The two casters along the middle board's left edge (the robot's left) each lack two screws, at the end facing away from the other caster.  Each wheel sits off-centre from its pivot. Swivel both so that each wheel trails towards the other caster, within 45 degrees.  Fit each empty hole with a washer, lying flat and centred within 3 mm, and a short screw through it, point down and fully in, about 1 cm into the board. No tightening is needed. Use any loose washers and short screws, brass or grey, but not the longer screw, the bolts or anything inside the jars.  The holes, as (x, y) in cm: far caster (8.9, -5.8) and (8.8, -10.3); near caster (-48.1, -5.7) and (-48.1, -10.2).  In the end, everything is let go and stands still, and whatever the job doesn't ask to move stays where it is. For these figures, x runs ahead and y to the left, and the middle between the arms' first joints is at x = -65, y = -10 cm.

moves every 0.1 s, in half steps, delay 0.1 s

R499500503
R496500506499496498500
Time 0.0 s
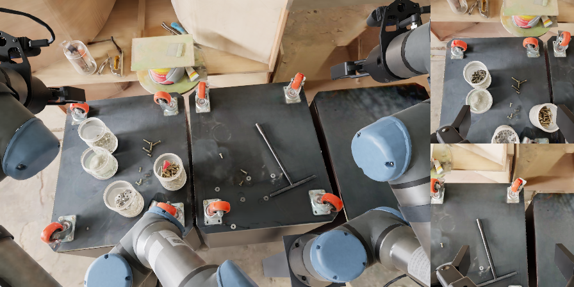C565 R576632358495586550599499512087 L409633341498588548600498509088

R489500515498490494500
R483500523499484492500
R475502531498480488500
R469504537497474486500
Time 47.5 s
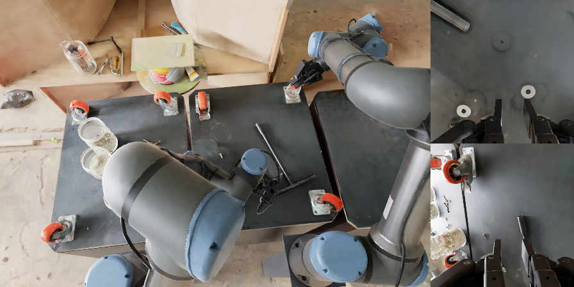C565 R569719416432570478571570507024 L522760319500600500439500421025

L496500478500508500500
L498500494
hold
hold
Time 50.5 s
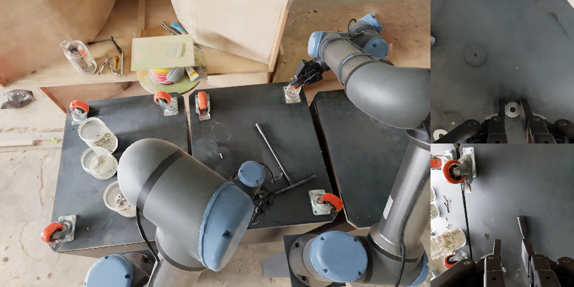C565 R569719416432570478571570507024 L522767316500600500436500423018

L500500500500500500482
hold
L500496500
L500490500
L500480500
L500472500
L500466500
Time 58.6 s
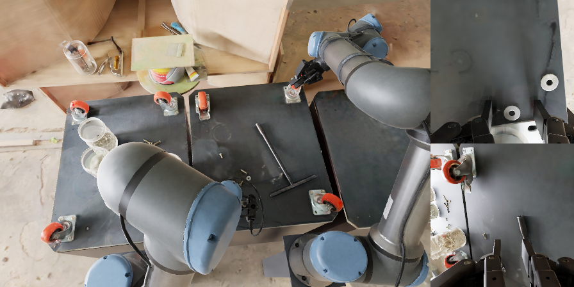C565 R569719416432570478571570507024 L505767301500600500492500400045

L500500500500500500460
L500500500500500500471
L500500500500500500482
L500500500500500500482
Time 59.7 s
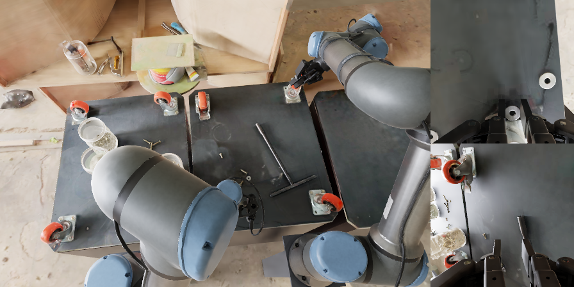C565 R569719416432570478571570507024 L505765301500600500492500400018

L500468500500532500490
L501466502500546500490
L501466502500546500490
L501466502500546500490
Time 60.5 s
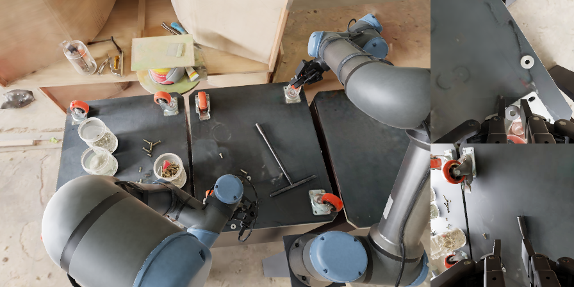C565 R569719416432570478571570507024 L505754301500600500451500413018

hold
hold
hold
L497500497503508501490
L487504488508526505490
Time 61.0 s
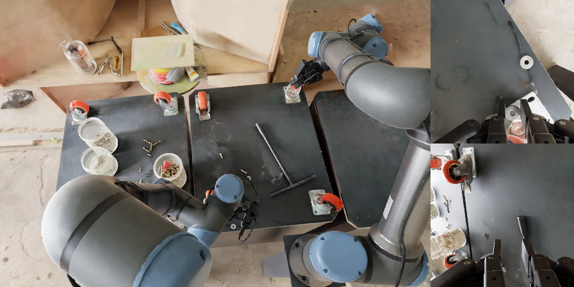C565 R569719416432570478571570507024 L505754301500600500451500413018

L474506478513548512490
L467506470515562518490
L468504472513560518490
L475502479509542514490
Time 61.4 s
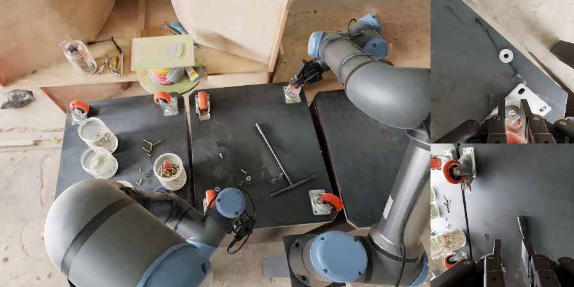C565 R569719416432570478571570507024 L501755297494599508428501431018

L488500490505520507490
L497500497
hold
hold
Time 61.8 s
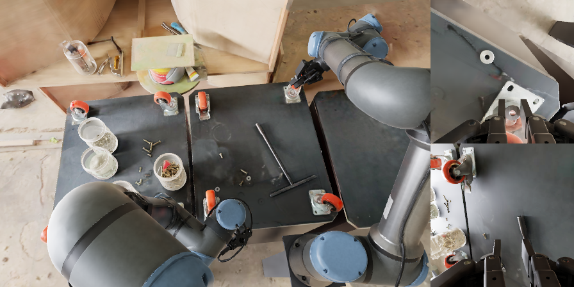C565 R569719416432570478571570507024 L499755295491599513419500441018

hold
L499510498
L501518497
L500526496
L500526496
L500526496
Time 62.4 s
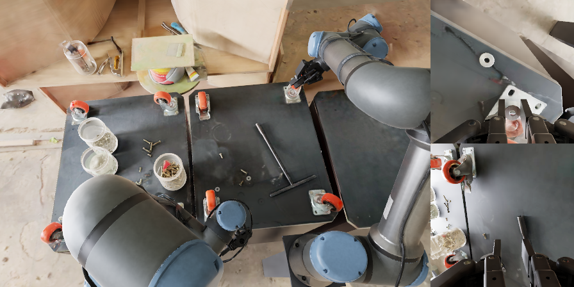C565 R569719416432570478571570507024 L499759295491599513419500442018

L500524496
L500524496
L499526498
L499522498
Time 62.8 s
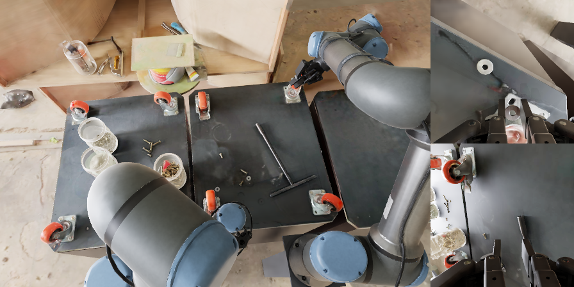C565 R569719416432570478571570507024 L499763294491599513419500442018

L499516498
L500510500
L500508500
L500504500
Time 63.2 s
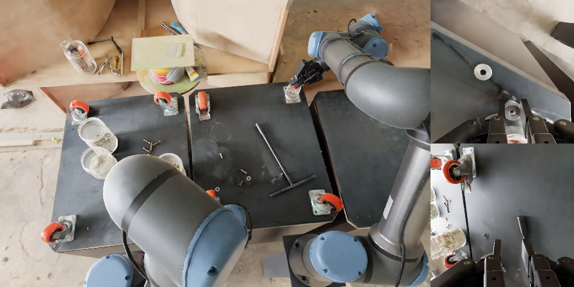C565 R569719416432570478571570507024 L499765294491599513419500442018

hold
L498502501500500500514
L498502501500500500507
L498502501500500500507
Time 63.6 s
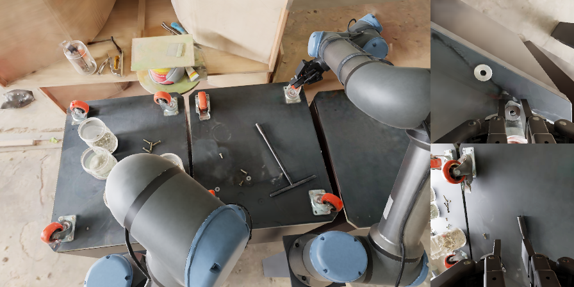C565 R569719416432570478571570507024 L499766294491599513419500442021

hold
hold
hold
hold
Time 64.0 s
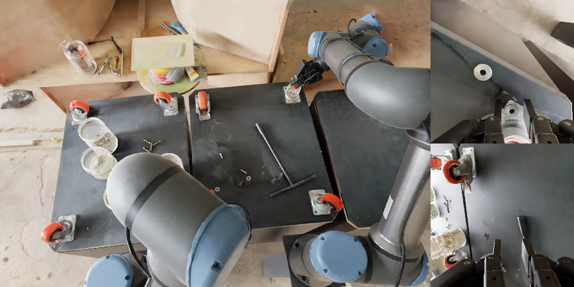C565 R569719416432570478571570507024 L499766294491599513419500442025

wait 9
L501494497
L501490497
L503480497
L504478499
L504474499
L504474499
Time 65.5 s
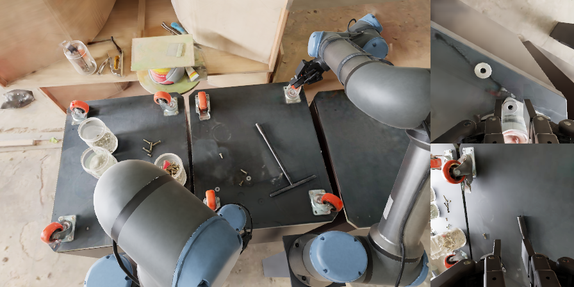C565 R569719416432570478571570507024 L499763294491599513419500442025

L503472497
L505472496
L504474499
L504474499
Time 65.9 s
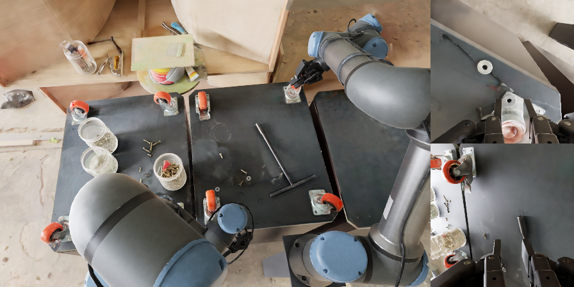C565 R569719416432570478571570507024 L500757293491599512419500442025

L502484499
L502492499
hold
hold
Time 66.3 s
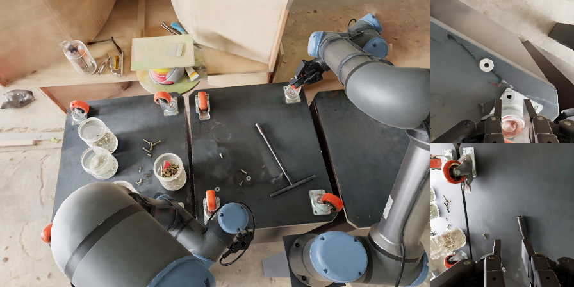C565 R569719416432570478571570507024 L500755293491599513419500442025

L511500511
L535504542497500497500
L567508586492500495500
L592514624488500492500
L601514648486500492500
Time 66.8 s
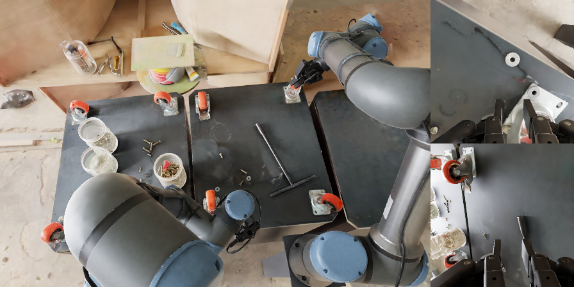C565 R569719416432570478571570507024 L508756303493599510419500442025

L597516656486500492500
L584512648488500492500
L565512621490500491500
L541508579493500494500
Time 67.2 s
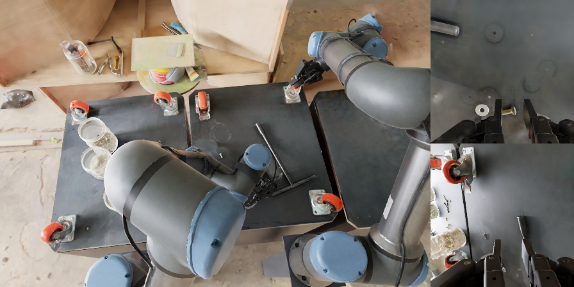C565 R569719416432570478571570507024 L526759333499600501419500442025

L517504534
L503500507
hold
hold
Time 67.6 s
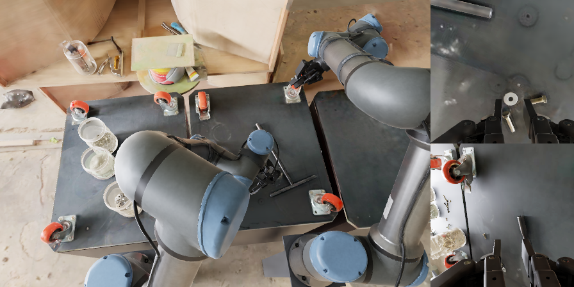C565 R569719416432570478571570507024 L528760337500600500419500442025

hold
L500508500500500500506
L500516500500500500506
L500524500500500500506
L500524500
L500524500
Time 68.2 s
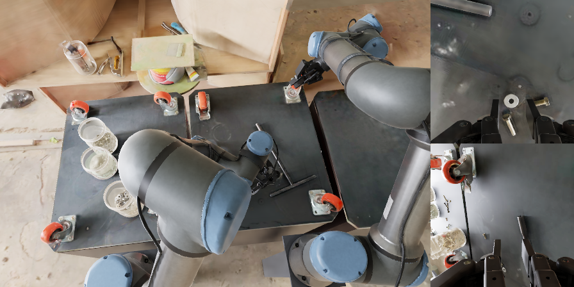C565 R569719416432570478571570507024 L529762337500600500419500442031

L500524500
L500520500
L500518500
L500510500
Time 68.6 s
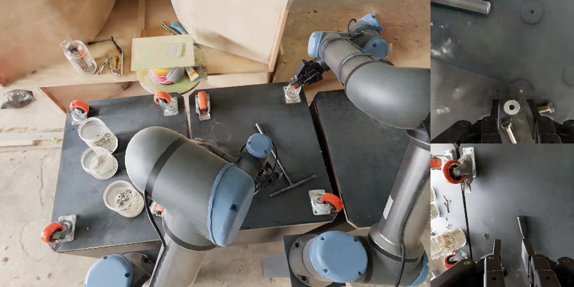C565 R569719416432570478571570507024 L529766337500600500419500442031

L500508500
hold
hold
hold
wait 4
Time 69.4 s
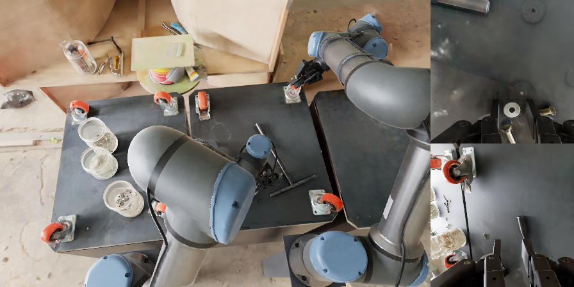C565 R569719416432570478571570507024 L528767337500600500419500442031

hold
L500500500500500500469
L500500500500500500469
L500500500500500500470
L500500500500500500482
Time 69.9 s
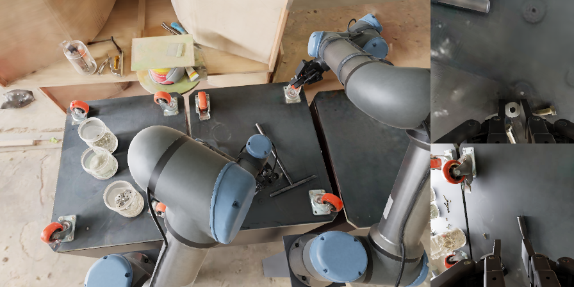C565 R569719416432570478571570507024 L529767337500600500419500442018

L500500500500500500482
L500500500500500500482
L500496500
L500490500
L500478500
L500470500
L500466500502518499490
